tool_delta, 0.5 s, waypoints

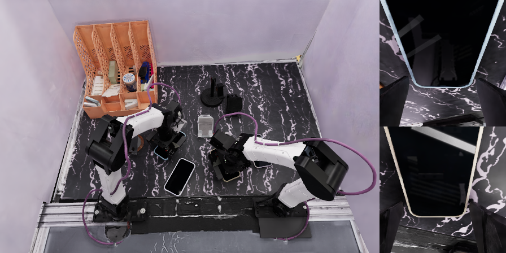R 138 937 330, -7 98 16, 92 0 39, 89. L -143 938 426, -2 100 -1, 82 1 -58, 89. Camera 957, -2 86 50, 100 3 0

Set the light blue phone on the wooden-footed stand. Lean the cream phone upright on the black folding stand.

R503498512501502501500 L503500513499501501500
